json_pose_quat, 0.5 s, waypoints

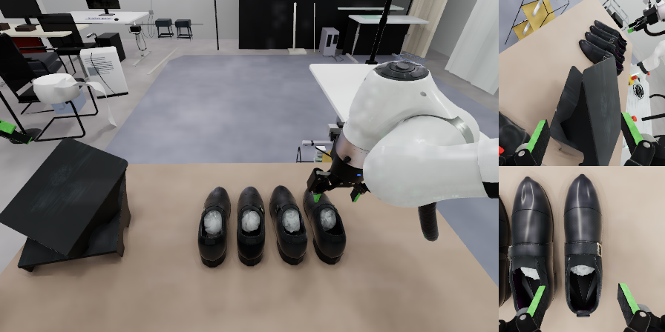R 431 -197 144, 21 0 -98, -2 -100 -1, 87. L 580 598 240, -6 -89 -46, -61 -34 72, 88. Camera -5 26 597, 78 -2 -62, -3 -100 1
{"right": {"position": [0.431, -0.197, 0.144], "rotation": [0.003, -0.994, 0.008, -0.107], "gripper": 0.087}, "left": {"position": [0.580, 0.598, 0.240], "rotation": [0.499, 0.805, -0.288, 0.142], "gripper": 0.088}}

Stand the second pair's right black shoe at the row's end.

{"right": {"position": [0.417, -0.199, 0.197], "rotation": [-0.001, -0.995, 0.009, -0.103], "gripper": 0.088}, "left": {"gripper": 0.087}}
